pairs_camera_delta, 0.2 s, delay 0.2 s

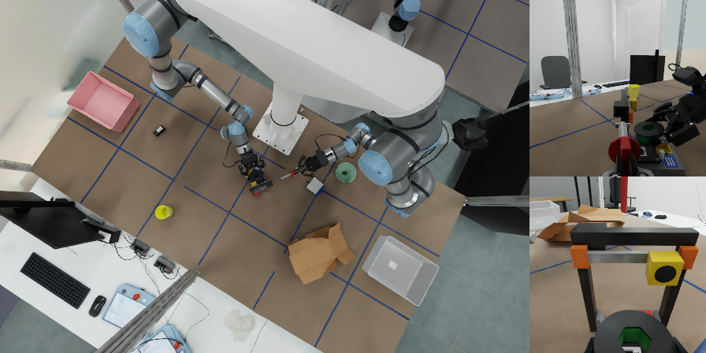R -47 2 1281, 33 83 45, -92 39 -5, 79. L 163 -22 1195, -88 43 21, -41 -90 11, 10. Camera 1362, 0 -12 -99

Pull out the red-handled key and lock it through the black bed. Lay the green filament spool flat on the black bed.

R: position x=+7 y=+20 z=+32 rotation rx=+0.0 ry=-0.3 rz=+0.6 grip=-13 | L: position x=+0 y=+0 z=+0 grip=-10
